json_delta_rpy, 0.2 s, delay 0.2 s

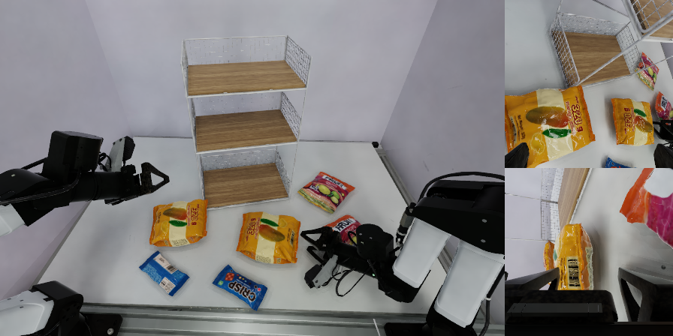R 226 -151 46, 55 75 -36, -9 -38 -92, 69. L 259 257 233, 65 -48 -59, -16 -84 51, 95. Camera -165 7 668, 75 1 -66, 2 -100 1

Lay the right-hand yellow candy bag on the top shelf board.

{"right": {"position": {"x": 4.1, "y": 9.4, "z": -1.5}, "rotation": {"roll": 0.3, "pitch": -0.2, "yaw": 0.0}, "grip": 0.72}}
